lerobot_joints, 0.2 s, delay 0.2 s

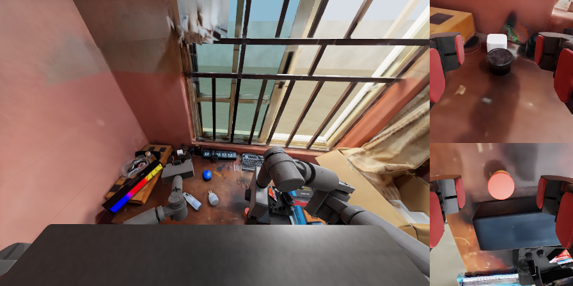R joints 151 -90 21 103 64 -115 -163, 366 -188 75, -1 -2 -100, 96 -27 0, 106. L joints -92 -98 147 -75 70 71 -91, 747 274 83, 89 23 -40, 25 -97 -2, 106. Torso joints 582. Base. Head 0 43. Camera 134 -1 796, 73 0 -68, 0 -100 0
{"right_j1.pos": 150.5, "right_j2.pos": -89.6, "right_j3.pos": 20.8, "right_j4.pos": 103.5, "right_j5.pos": 64.2, "right_j6.pos": -115.4, "right_j7.pos": -162.7, "right_grip.pos": 100, "left_j1.pos": -92.3, "left_j2.pos": -98.3, "left_j3.pos": 146.9, "left_j4.pos": -74.5, "left_j5.pos": 70.0, "left_j6.pos": 71.1, "left_j7.pos": -91.4, "left_grip.pos": 100, "t1.pos": 582.4, "forward.pos": 0.0, "left.pos": 0.0, "turn_left.pos": 0.0, "pan.pos": 0.0, "tilt.pos": 43.0}

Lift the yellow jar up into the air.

{"right_j1.pos": 150.2, "right_j2.pos": -87.8, "right_j3.pos": 17.6, "right_j4.pos": 103.3, "right_j5.pos": 63.6, "right_j6.pos": -111.9, "right_j7.pos": -163.1, "right_grip.pos": 100, "left_j1.pos": -92.3, "left_j2.pos": -98.3, "left_j3.pos": 146.9, "left_j4.pos": -74.5, "left_j5.pos": 70.0, "left_j6.pos": 71.1, "left_j7.pos": -91.4, "left_grip.pos": 100, "t1.pos": 582.4, "forward.pos": 0.0, "left.pos": 0.0, "turn_left.pos": 0.0, "pan.pos": 0.0, "tilt.pos": 42.9}
